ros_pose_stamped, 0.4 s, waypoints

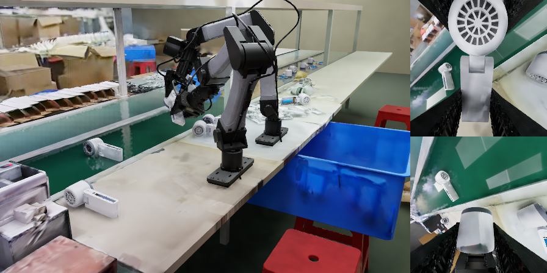R 335 -8 158, 16 47 -87, -44 -75 -49, 54. L 279 52 116, 78 -4 -63, -44 -75 -50, 41. Camera -411 1085 460, 46 -83 -33, -87 -49 0
right_pose: {position: {x: 0.3349, y: -0.0081, z: 0.1576}, orientation: {x: -0.936, y: 0.240, z: -0.018, w: 0.256}}
right_gripper: {position: 0.0539}
left_pose: {position: {x: 0.2794, y: 0.0524, z: 0.1161}, orientation: {x: -0.840, y: 0.330, z: -0.409, w: 0.134}}
left_gripper: {position: 0.0408}

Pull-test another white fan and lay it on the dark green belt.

right_pose: {position: {x: 0.3147, y: -0.0052, z: 0.1712}, orientation: {x: -0.935, y: 0.234, z: 0.006, w: 0.265}}
right_gripper: {position: 0.0135}
left_pose: {position: {x: 0.2758, y: 0.0603, z: 0.1048}, orientation: {x: -0.847, y: 0.332, z: -0.390, w: 0.142}}
left_gripper: {position: 0.0000}
